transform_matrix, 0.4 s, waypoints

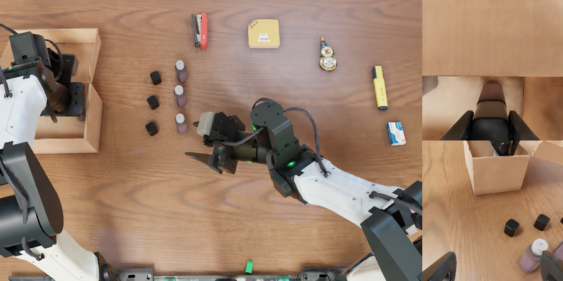R 283 64 135, 25 89 -37, 97 -25 7, 61. L 390 343 77, 28 0 -96, 1 -100 0, 26. Camera 22 30 886, 33 0 -95, 0 -100 0
right matrix: 0.030 0.967 0.253 0.283 0.374 -0.246 0.894 0.064 0.927 0.068 -0.369 0.135; gripper: 0.061
left matrix: 0.960 0.006 0.279 0.390 0.007 -1.000 -0.003 0.343 0.279 0.005 -0.960 0.077; gripper: 0.026

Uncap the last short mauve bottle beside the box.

right matrix: 0.038 0.970 0.239 0.279 0.377 -0.235 0.896 0.063 0.925 0.056 -0.375 0.132; gripper: 0.063
left matrix: 0.960 0.033 0.278 0.402 0.033 -0.999 0.003 0.348 0.278 0.007 -0.960 0.168; gripper: 0.000
